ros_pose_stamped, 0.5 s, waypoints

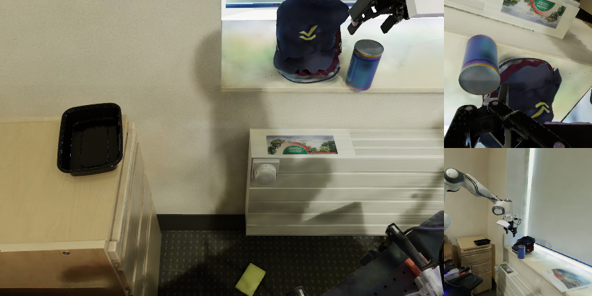R 524 -303 261, 34 9 -94, 22 96 17, 88. Camera 48 376 741, 56 -35 -75, -53 -85 0
pose: {position: {x: 0.5244, y: -0.3026, z: 0.2608}, orientation: {x: 0.123, y: 0.976, z: 0.066, w: 0.167}}
gripper: {position: 0.0882}

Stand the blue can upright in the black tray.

pose: {position: {x: 0.5565, y: -0.4002, z: 0.1993}, orientation: {x: 0.112, y: 0.981, z: -0.018, w: 0.156}}
